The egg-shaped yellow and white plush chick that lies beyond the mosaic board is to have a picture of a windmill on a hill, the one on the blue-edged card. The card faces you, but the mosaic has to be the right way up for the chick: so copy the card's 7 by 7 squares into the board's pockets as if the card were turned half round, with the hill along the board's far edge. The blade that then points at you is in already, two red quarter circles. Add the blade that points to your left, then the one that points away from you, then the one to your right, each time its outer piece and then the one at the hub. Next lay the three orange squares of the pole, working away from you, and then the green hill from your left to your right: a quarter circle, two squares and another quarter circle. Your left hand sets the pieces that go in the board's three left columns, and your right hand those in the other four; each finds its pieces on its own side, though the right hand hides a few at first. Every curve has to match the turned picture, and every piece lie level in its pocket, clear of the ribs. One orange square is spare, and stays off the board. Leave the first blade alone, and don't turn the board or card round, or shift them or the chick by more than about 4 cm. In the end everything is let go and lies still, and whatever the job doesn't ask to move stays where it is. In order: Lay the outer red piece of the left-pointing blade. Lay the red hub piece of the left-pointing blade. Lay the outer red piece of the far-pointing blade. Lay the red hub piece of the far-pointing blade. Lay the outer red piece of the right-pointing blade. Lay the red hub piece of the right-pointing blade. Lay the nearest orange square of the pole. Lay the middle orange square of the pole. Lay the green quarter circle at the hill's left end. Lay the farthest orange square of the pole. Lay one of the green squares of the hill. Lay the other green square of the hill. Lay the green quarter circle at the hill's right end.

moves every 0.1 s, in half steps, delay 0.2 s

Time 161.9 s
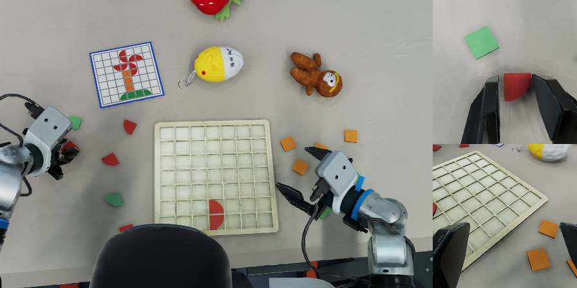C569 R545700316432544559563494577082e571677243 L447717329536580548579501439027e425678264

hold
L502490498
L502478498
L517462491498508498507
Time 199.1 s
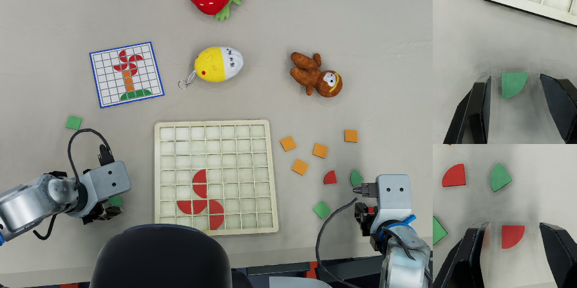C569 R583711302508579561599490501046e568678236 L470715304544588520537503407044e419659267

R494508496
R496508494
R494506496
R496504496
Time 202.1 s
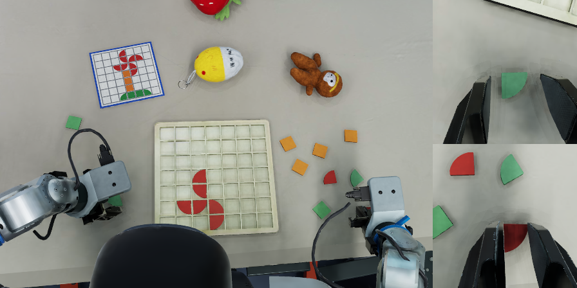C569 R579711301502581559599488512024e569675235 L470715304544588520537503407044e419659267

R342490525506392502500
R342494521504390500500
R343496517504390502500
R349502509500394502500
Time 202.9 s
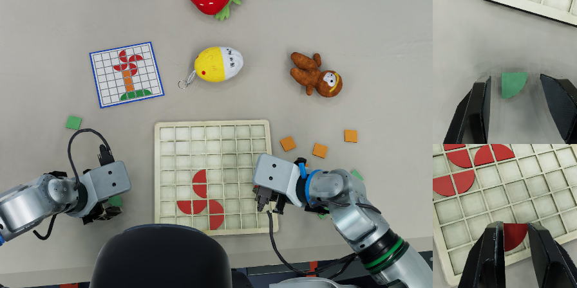C569 R528706310442578523520486597024e577668259 L470715304544588520537503407044e419659267

R474526494498476498500
R492518500500490500500
R492504506504496502500
R494496508506498502500
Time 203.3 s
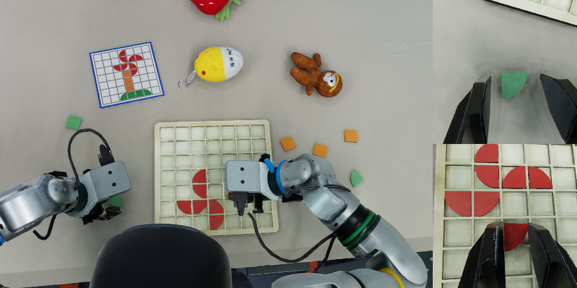C569 R519713308440580505496491599024e573671269 L470715304544588520537503407044e419659267

R494492508508498502500
R494492508506496502500
R494490508506496502500
R494490508506498502500
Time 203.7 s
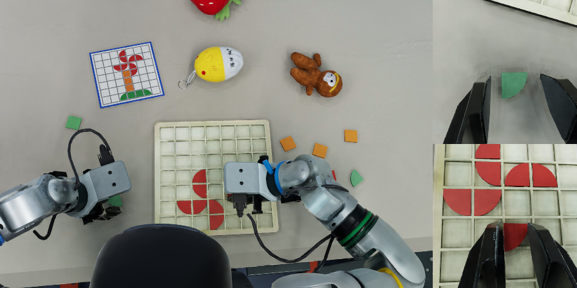C569 R519714308440580504495491599024e573672269 L470715304544588520537503407044e419659267

R493488510506498502500
R494490508
R496492506
R498494502
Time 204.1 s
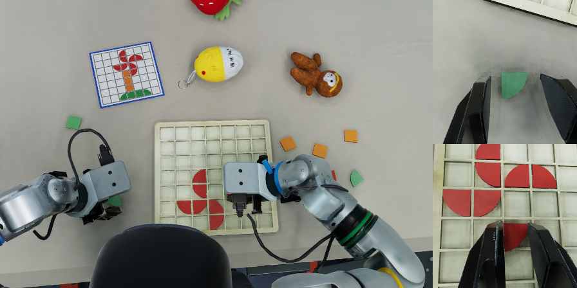C569 R518714308440580505494490599024e573672269 L470715304544588520537503407044e419659267

R498496502
hold
hold
hold
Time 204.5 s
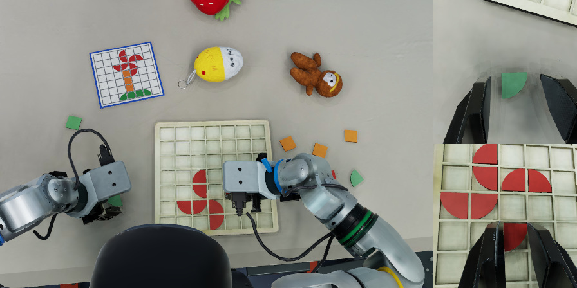C569 R518713309439579505494488599024e573672269 L470715304544588520537503407044e419659267

hold
R500506500500498500500
R500510502500496500500
R500512502
R502512500
R502508498
R500506498
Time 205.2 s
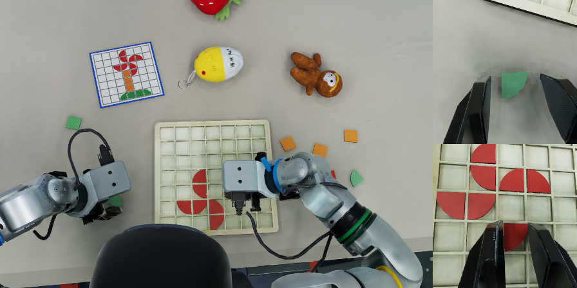C569 R518714309439579505493488599024e573672270 L470715304544588520537503407044e419659267

R500504498
R502504498
R502504498
R502504498
R502504498
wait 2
R500502500500500500514
R500500500500500500508
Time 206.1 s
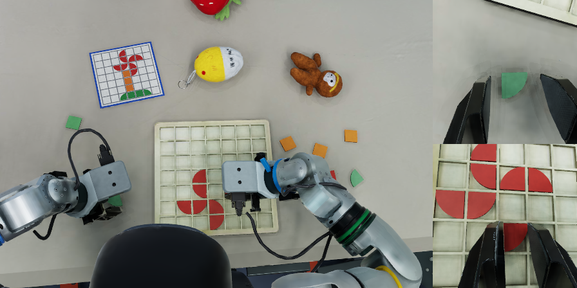C569 R518714309439579505492488599024e572673270 L470715304544588520537503407044e419659267

hold
hold
hold
hold
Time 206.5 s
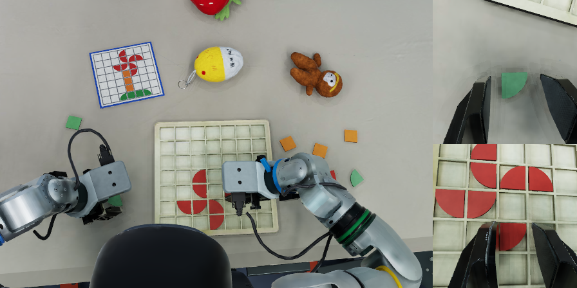C569 R518714309439579505492488599032e572672270 L470715304544588520537503407044e419659267

R500492500
R502482500
R524470503500510502500
R544460509500520504500
R589466517500540508523
R623474527499554512523
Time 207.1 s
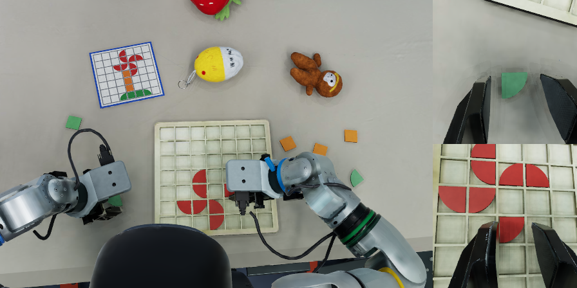C569 R521712309440580506495488599032e574671268 L470715304544588520537503407044e419659267

R652484539505566514513
R661486550511572517500
R653494547511568515500
R642500544511560511500
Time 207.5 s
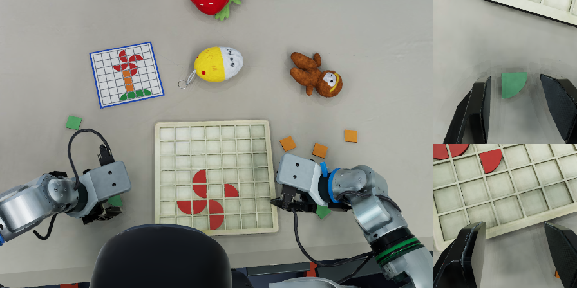C569 R543712310441578523529494596054e578665256 L470715304544588520537503407044e419659267

R597506528508540508500
R559508514504526504500
R525502510504512502500
R512496507504506502500
